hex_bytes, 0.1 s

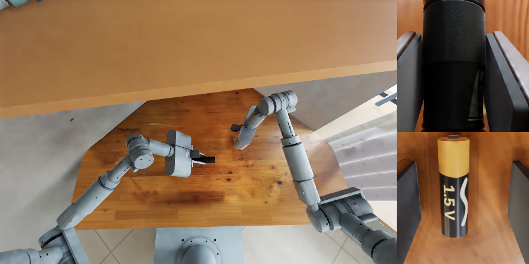R 182 738 249, -4 100 1, 44 1 90, 41. L 13 704 148, 63 78 0, 1 -1 -100, 26. Base. Head 0 69. Camera 752, 0 93 36, 100 0 0

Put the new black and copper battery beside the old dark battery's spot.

8028017FB800800800EF5800800800800800800FFF800800800800800
